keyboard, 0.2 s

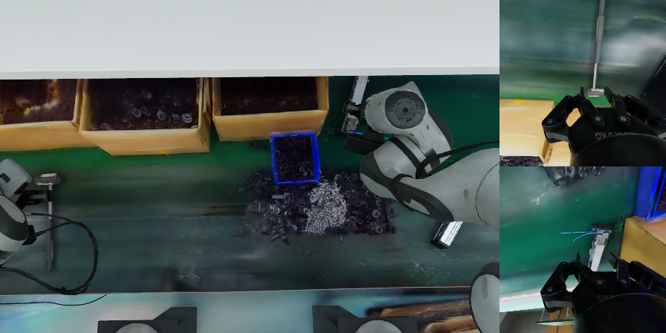R 307 962 359, 9 94 33, -96 0 28, 69. L -528 957 136, -1 99 15, -100 0 -9, 51. Camera 1059, 0 98 22, 100 0 0

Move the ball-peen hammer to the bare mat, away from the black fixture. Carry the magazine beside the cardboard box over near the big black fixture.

R> f5 w6 L> a4 f7 k1 x6
